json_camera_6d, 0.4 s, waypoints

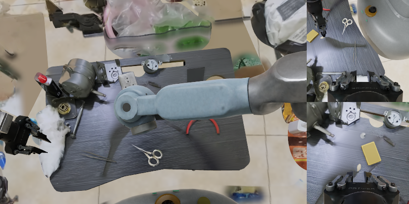R -53 41 1125, -5 11 99, 95 -29 8, 26. L -273 114 972, 41 36 84, -26 93 -27, 25. Camera 1126, 0 -28 -96
{"right": {"position": [-0.053, 0.041, 1.125], "rotation": [-0.294, -0.951, 0.092, 0.954, -0.287, 0.085], "gripper": 0.026}, "left": {"position": [-0.273, 0.114, 0.972], "rotation": [0.874, 0.104, -0.474, -0.258, 0.927, -0.271], "gripper": 0.025}}

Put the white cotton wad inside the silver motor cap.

{"right": {"position": [-0.054, 0.035, 1.150], "rotation": [-0.215, -0.971, 0.103, 0.976, -0.209, 0.063], "gripper": 0.025}, "left": {"position": [-0.273, 0.114, 0.972], "rotation": [0.874, 0.105, -0.474, -0.259, 0.927, -0.271], "gripper": 0.026}}
